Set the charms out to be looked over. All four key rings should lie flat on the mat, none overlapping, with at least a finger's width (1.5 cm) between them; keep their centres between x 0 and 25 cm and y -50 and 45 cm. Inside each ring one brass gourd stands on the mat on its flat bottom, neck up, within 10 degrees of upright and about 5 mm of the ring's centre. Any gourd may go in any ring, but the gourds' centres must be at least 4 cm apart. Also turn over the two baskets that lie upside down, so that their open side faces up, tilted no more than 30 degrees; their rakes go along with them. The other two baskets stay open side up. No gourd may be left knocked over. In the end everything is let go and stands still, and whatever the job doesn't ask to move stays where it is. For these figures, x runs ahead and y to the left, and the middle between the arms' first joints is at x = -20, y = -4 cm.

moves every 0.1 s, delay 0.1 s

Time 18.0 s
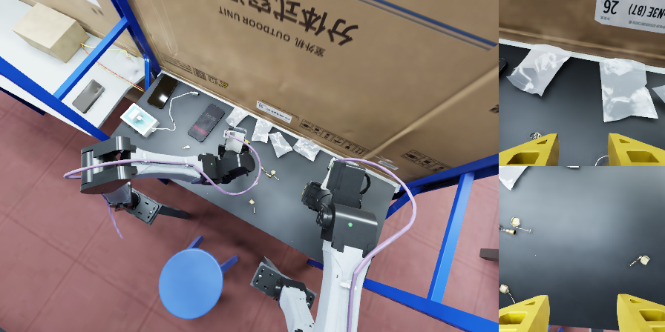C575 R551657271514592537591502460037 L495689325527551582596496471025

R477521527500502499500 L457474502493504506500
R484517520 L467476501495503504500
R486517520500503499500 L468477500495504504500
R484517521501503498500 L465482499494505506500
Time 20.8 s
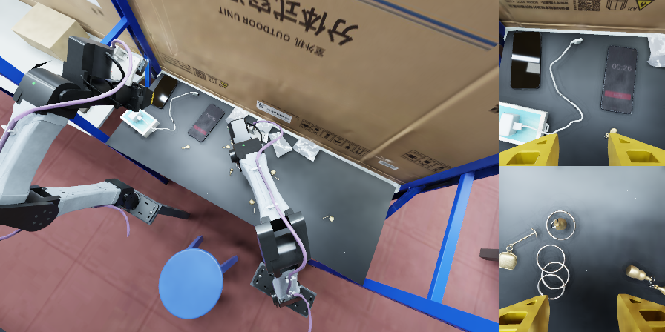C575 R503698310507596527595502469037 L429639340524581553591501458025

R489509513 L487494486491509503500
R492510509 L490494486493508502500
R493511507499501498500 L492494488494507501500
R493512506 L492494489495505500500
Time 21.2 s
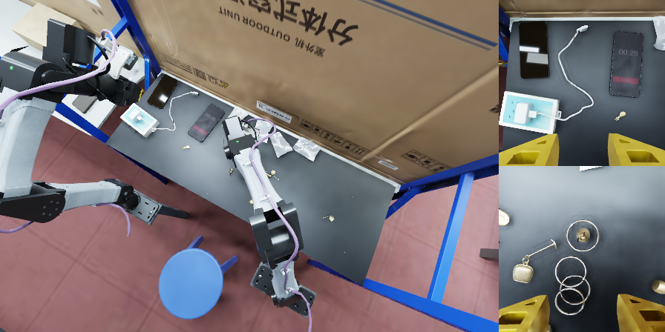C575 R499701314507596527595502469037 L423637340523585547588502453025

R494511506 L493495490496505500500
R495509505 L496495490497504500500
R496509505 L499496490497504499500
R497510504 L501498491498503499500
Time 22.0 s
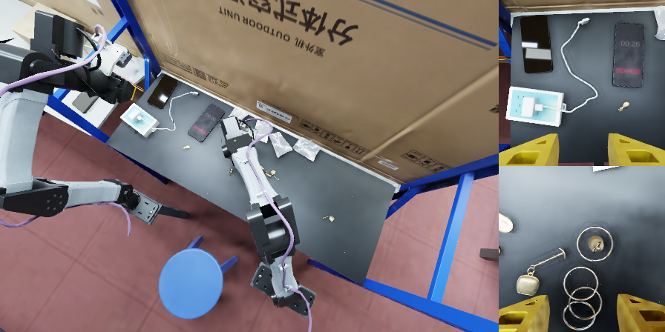C575 R497705315507596527595502469037 L420635340523587543587501450025

R499509500 L502498493
R499509500 L501498494
R499509500 L500498496
R500508500 L500497497
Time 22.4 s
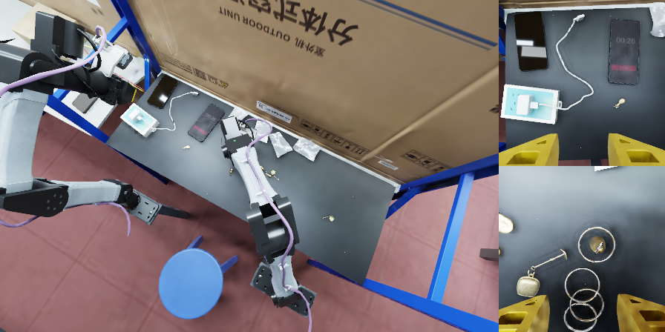C575 R497706315507596526595502469037 L421635339524588541586499450025

R500503501 L500497498
R501499502 L499497498
R501497502 L499498499
R500497502
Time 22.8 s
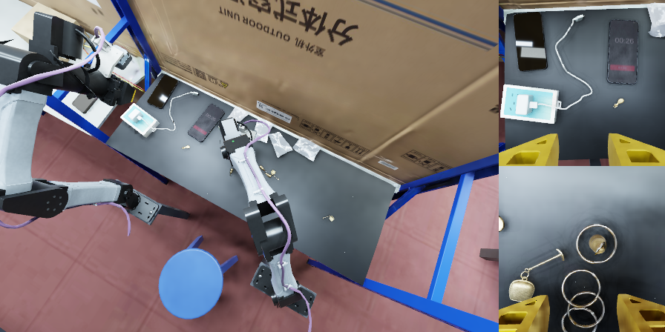C575 R497708315509596525595500469037 L421635338525587542586499450025

R499498502
R499498501
R499498501
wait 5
R500503501500500501500
R501506501
R501509502
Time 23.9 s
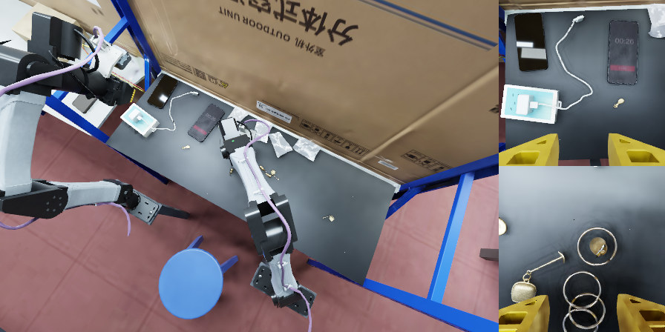C575 R497707316509596526595500468037 L420635338525587542586499450025

R501512501
R502515499
R502517498
R503516497
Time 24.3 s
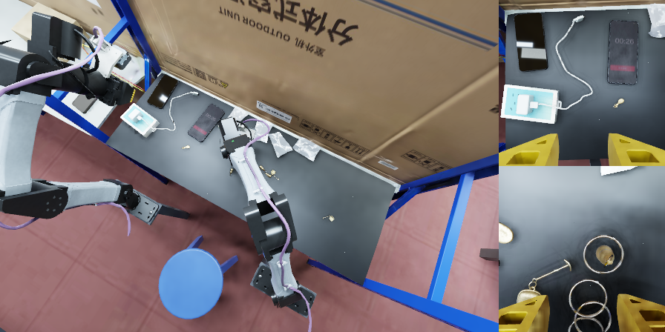C575 R496708317508596528595501469037 L420635338525587542586499450025

R503516495
R504516494
R504517493
R504517493
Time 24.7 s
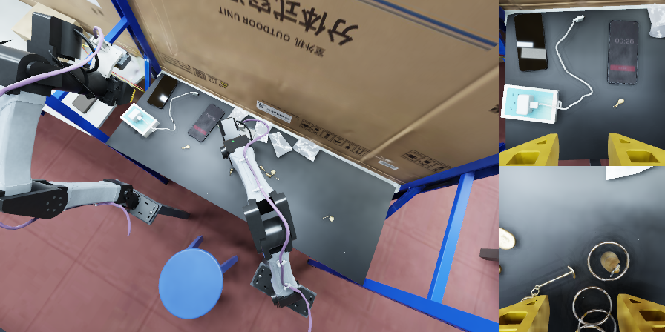C575 R496709318508595529595502469037 L420635338525587542586499450025

R504517492497500500500
R505515492497500500500
R505514492497500500500
R504510494
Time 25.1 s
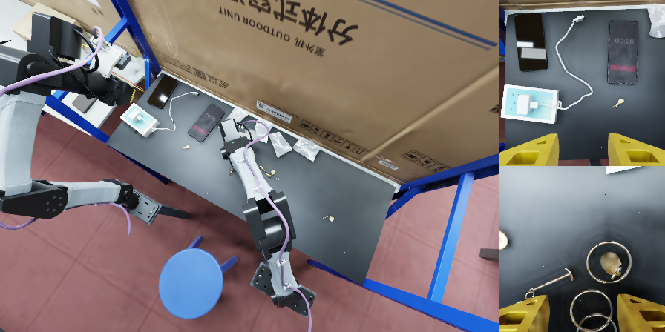C575 R496711318508595529595502469037 L420635338525587542586499450025

R504509494
R504508494
R502505496
R500502498
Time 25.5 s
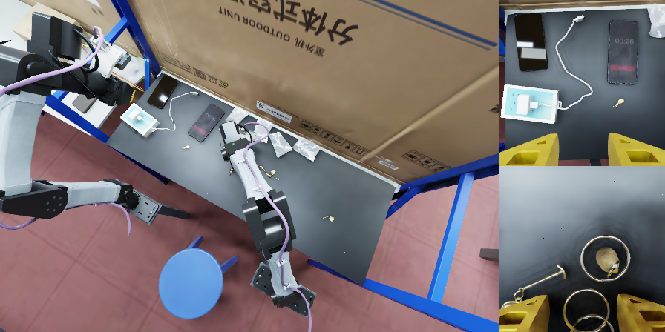C575 R497713316508596527595501468037 L420635338525587542586499450025

hold
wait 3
R500501499499500501495
R500501499499500501495
R500501499499500500494
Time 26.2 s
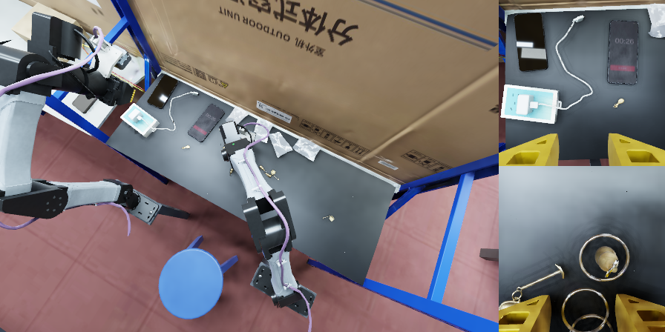C575 R497713316508596527595501468032 L420635338525587542586499450025

R500501499499500500494
R500501499499500500494
R499501499499500500494
R500501499499500500495
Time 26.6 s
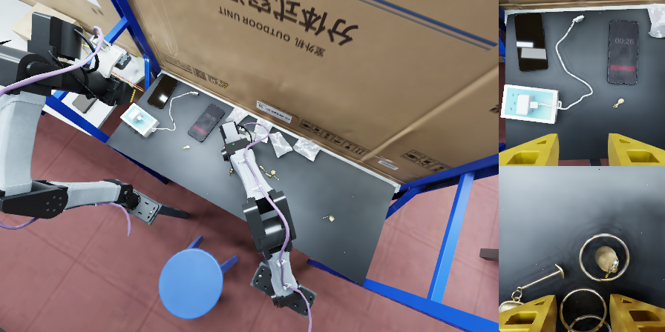C575 R497713316508596527595501468028 L420635338525587542586499450025

R500501499499500500495
R500494499499500500507
R500487499
R507475493500501500500
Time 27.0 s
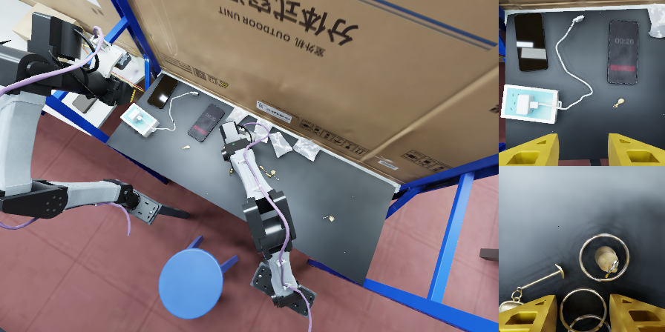C575 R497713316508596527595501469028 L420635338525587542586499450025

R514463488500502500500
R525461480501504500500
R534459474502506499500
R536461473503507499500
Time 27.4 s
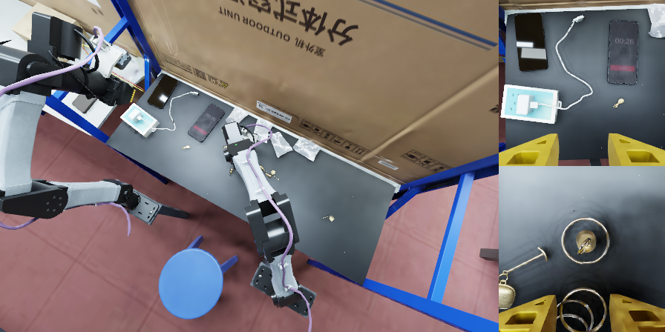C575 R500711312508597524594501467028 L420635338525587542586499450025

R536468474503507499500
R536476474503506499500
R534480476504506499500
R533480478505506500500
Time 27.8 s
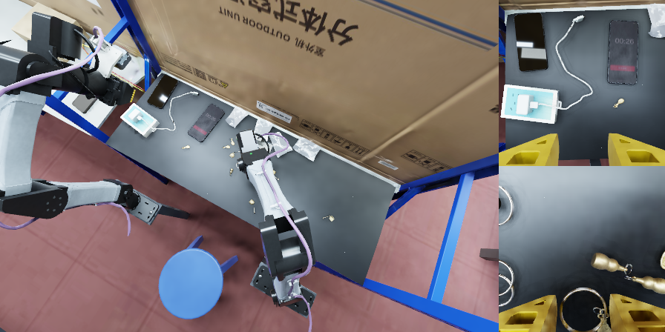C575 R511707301510597520592498460028 L420635338525587542586499450025

R533479482507506500500
R526478488508504500500
R527481488508504500500
R527484487508503500500
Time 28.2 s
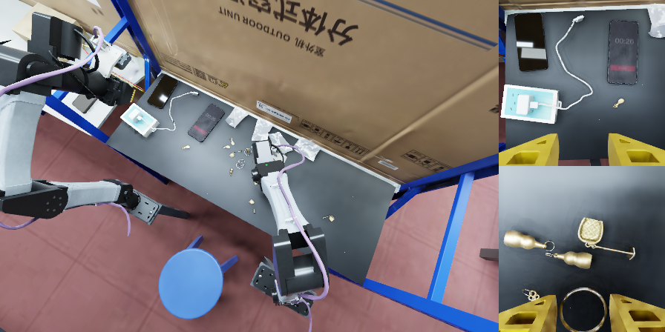C575 R521706292512598518589498454028 L420635338525587542586499450025

R521485491507502499500
R520488493507502499500
R517490496508501499500
R516491496507501499500
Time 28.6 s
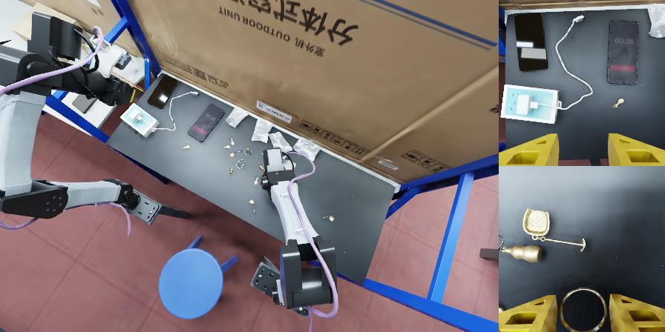C575 R528707286512598518587498450028 L420635338525587542586499450025

R514493499507501499500
R510494505508500499500
R508496504508500499500
R506492506508500499500
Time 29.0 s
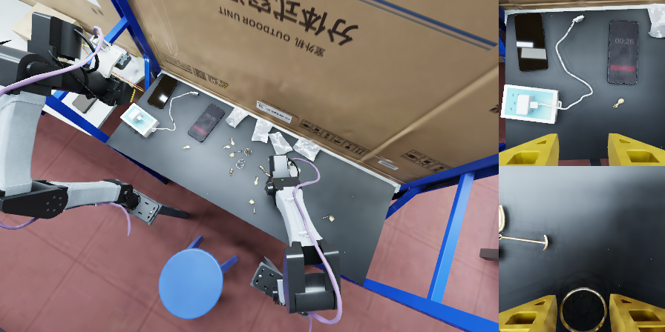C575 R532711283513598518586498448028 L420635338525587542586499450025

R504491508508499499500
R503491510507499499500
R503493509507499499500
R503494507506500499500
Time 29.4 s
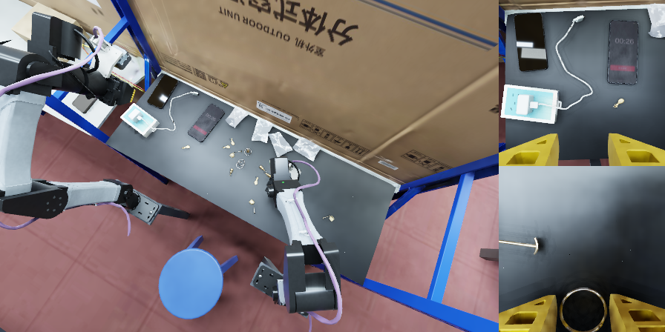C575 R532712283512597520586499448028 L420635338525587542586499450025

R503496506505500499500
R503497506504500499500
R504497505504500499500
R504497504503500498500
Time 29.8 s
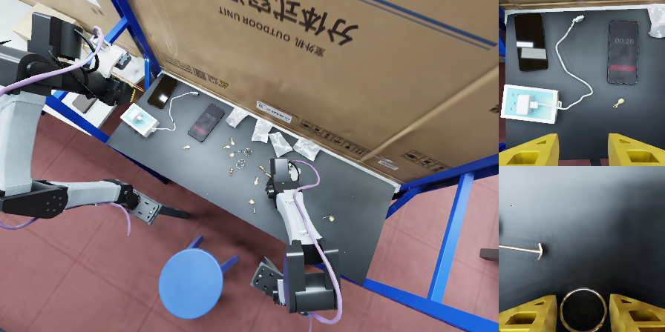C575 R532713284512597522586501448028 L420635338525587542586499450025

R504497503503500498500
R504496502
R504497502
R504497501
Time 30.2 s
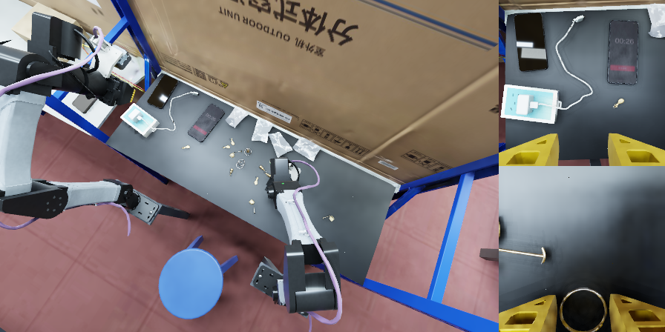C575 R532713284512597523586501448028 L420635338525587542586499450025

R504497501
R503497500
R503497500
R504497500
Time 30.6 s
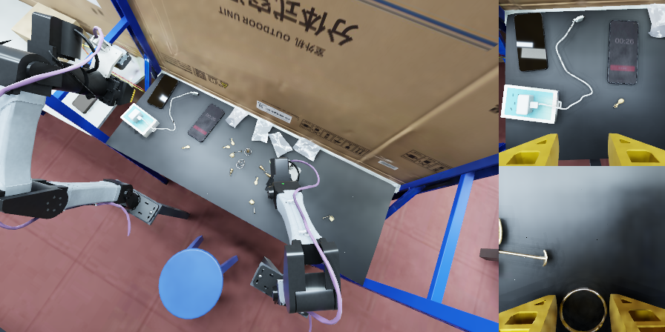C575 R532713285512596524586502449028 L420635338525587542586499450025

R503496499
R503495499
R503495499
R503495499
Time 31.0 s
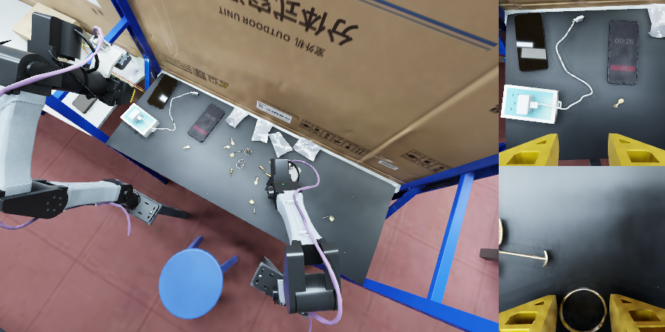C575 R532713285512596524586502449028 L420635338525587542586499450025

R503496499
R503495499
R503496499
R502496500
R501496500
R500496501
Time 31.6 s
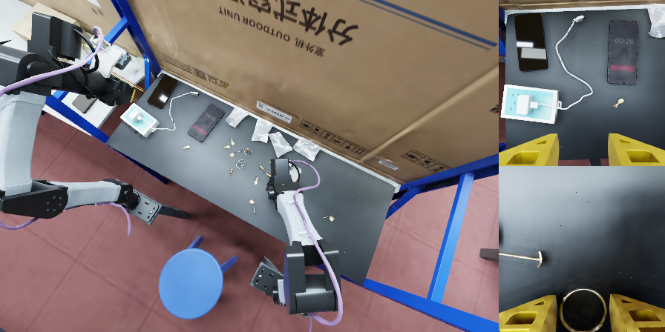C575 R533713284514596524586501448028 L420635338525587542586499450025

R500497501
hold
hold
hold
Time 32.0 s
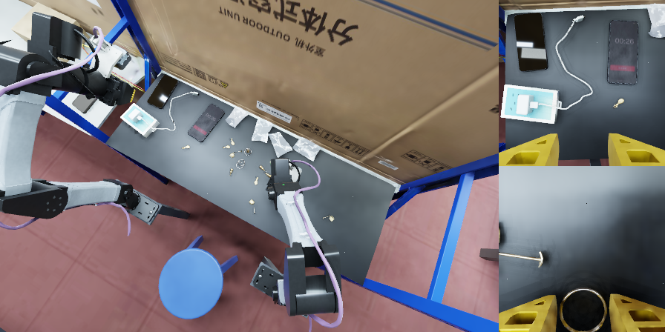C575 R533712284514596525586501448028 L420635338525587542586499450025

R499499501500500501514
R499498502500500501509
R499498502
R499498503
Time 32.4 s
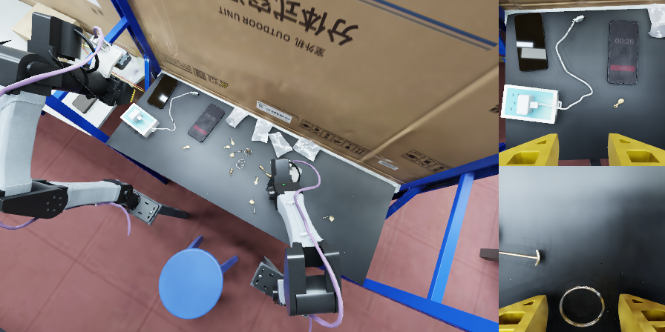C575 R533712284514596524586500448038 L420635338525587542586499450025

R499498503
R499498503
R498499502
R498493502
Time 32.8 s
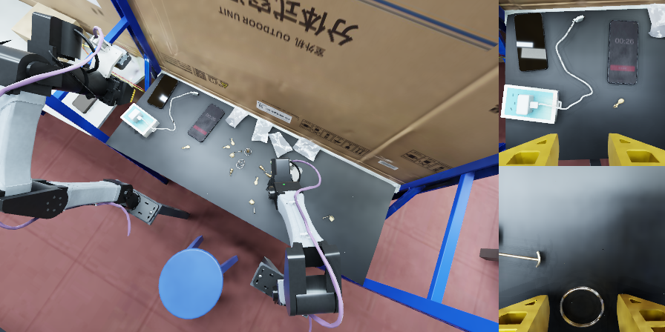C575 R533712284514596524586501448037 L420635338525587542586499450025

R498487501
R491477505499500501500
R483471509497501502500
R472477514495502504500
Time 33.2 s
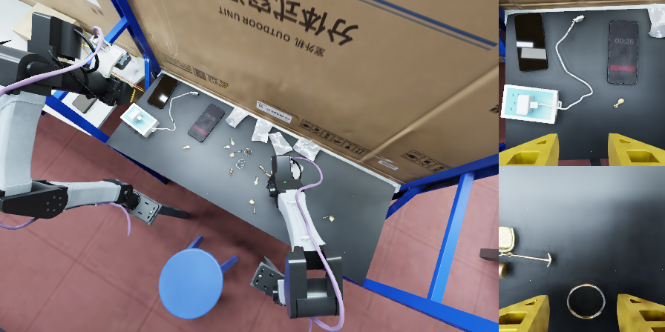C575 R533705288514596525586501448037 L420635338525587542586499450025

R463488514492504505500
R462504508488504505500
R462517505484505506500
R462520504483506506500
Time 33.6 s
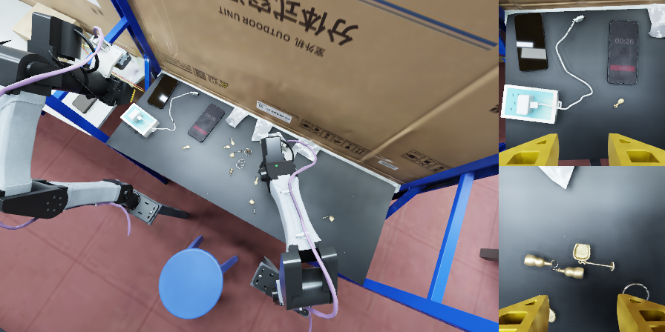C575 R523697297510596525585504448037 L420635338525587542586499450025

R464518505485506505500
R461517507486506505500
R460518507485506506500
R467519503486506505500
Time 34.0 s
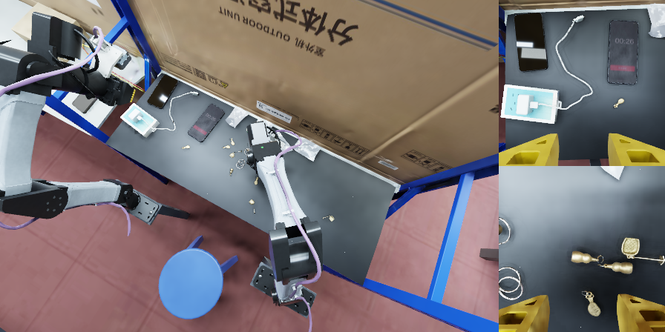C575 R514696304507598519583505445037 L420635338525587542586499450025

R468521501486506505500
R470522498485506504500
R474521497487504503500
R475524495487504503500
